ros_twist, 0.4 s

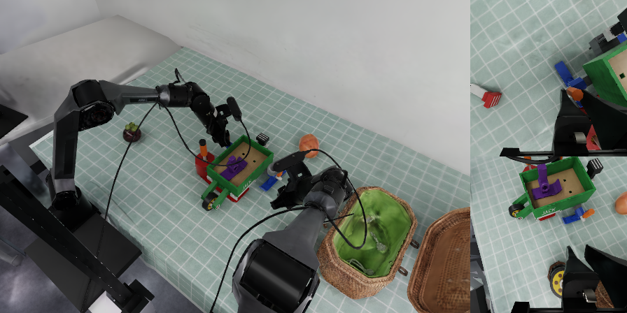R 343 -178 138, 19 46 -87, 93 -37 1, 28. L 441 103 73, 31 -17 -93, -57 -82 -4, 28. Camera -67 -331 826, 49 38 -79, 61 -79 -1

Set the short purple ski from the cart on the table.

right_twist: {linear: {x: 0.000, y: 0.000, z: 0.000}, angular: {x: 0.00, y: 0.00, z: 0.00}}
right_gripper: {position: 0.028}
left_twist: {linear: {x: -0.030, y: -0.006, z: 0.084}, angular: {x: 0.01, y: 0.00, z: 0.09}}
left_gripper: {position: 0.028}
